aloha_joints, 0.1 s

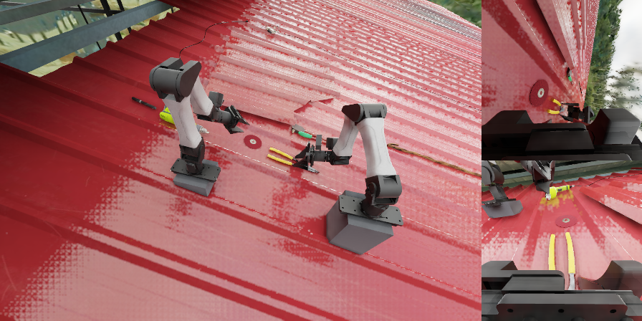R joints 16 154 52 63 -66 -30, 308 -87 -65, 4 97 -26, 99 -7 -11, 67. L joints -2 86 20 26 31 -56, 288 199 120, 63 -54 -55, 29 -50 82, 46. Camera -421 19 717, 63 18 -75, 27 -96 0
[-0.043, 1.503, 0.346, 0.460, 0.537, -0.974, 0.62, 0.285, 2.691, 0.902, 1.105, -1.155, -0.529, 0.91]

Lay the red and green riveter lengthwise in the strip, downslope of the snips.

[-0.043, 1.503, 0.346, 0.460, 0.537, -0.974, 0.61, 0.286, 2.683, 0.899, 1.106, -1.150, -0.523, 0.91]
